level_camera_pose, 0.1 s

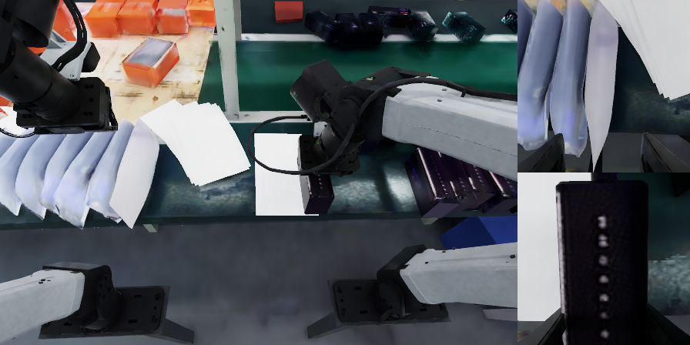R 127 441 321, -2 95 30, 100 1 3, 46. L -259 317 312, -4 91 42, 100 0 9, 50. Camera 549, 2 82 57, 100 -2 0
R532610330498595530600501503046 L435579328496591542600500509050

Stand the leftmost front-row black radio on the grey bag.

R525611339500595533600499502000
